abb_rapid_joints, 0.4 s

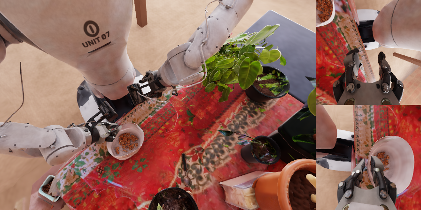R joints -71 -31 45 -122 -53 -47 36, 228 -77 82, -8 69 -71, 99 15 4, 15. L joints 10 -35 2 -125 -4 -26 -68, 175 96 172, -43 -36 -83, -90 9 43, 51. Camera 482 -38 734, -35 22 -91, 54 84 0
T_ROB_R: MoveAbsJ [-70.7,-30.6,44.7,-122.3,-52.8,-46.7,36.3], vmax, fine, tool0;
T_ROB_R: g_MoveTo 15.4;
T_ROB_L: MoveAbsJ [9.9,-35.2,2.3,-125.5,-4.4,-26.4,-67.6], vmax, fine, tool0;
T_ROB_L: g_MoveTo 51.4;

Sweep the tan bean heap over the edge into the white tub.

T_ROB_R: MoveAbsJ [-69.1,-29.8,42.8,-122.3,-52.8,-45.8,35.3], vmax, fine, tool0;
T_ROB_R: g_MoveTo 40.0;
T_ROB_L: g_MoveTo 52.1;
